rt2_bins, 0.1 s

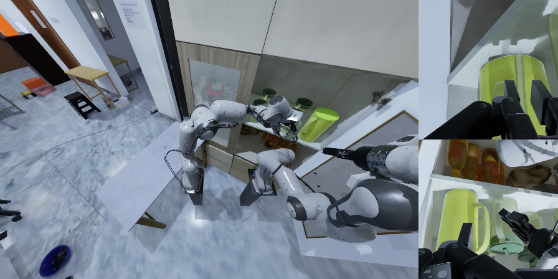R -164 -380 661, 62 -16 -76, 26 97 0, 89. L 163 -443 462, 6 -69 -72, 100 2 7, 20. Camera -454 136 1104, 63 2 -78, 2 -100 -1

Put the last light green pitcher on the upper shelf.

0 128 128 128 128 128 128 0 128 132 132 128 128 128 198
